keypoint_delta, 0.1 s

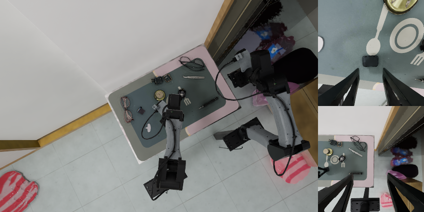R 332 1038 287, -25 88 40, 86 1 50, 75. L 63 1251 99, 1 100 4, 71 -3 71, 51. Camera 1288, 0 99 13, 100 0 0

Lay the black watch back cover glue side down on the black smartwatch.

R500500500496500498504500502 L498515504497502498491497491
